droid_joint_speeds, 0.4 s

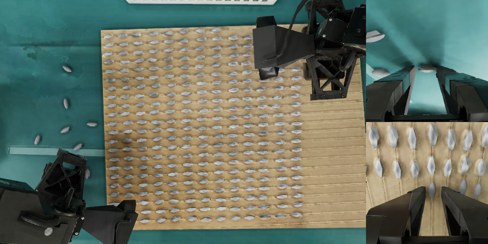R joints -24 6 37 -5 44 -25, 142 -188 19, 7 0 -100, 100 7 7, 10. L joints -21 10 39 0 63 -1, -86 255 13, 13 35 -93, -94 35 0, 17. Camera -5 10 686, 5 3 -100, 1 -100 -3

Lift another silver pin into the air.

[0.00, 0.00, 0.00, 0.01, 0.00, -0.01, 0.62, 0.00, 0.00, 0.00, 0.00, 0.00, 0.00, 0.76]
